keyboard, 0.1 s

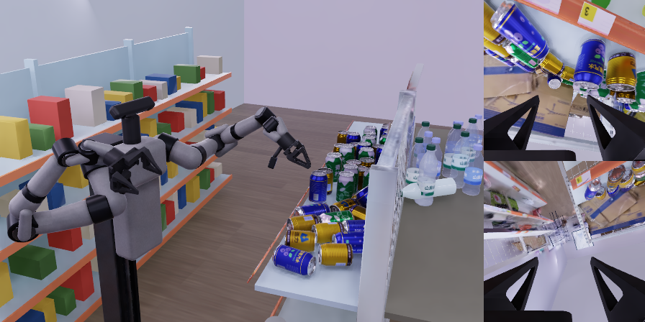R -255 517 1262, 81 36 -47, 57 -30 76, 89. L 235 634 1704, 68 68 -28, 14 25 96, 81. Base. Camera 795, 0 34 94, 100 0 0

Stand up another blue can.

L> d1 r2 s12 k1 q1 j6 x6
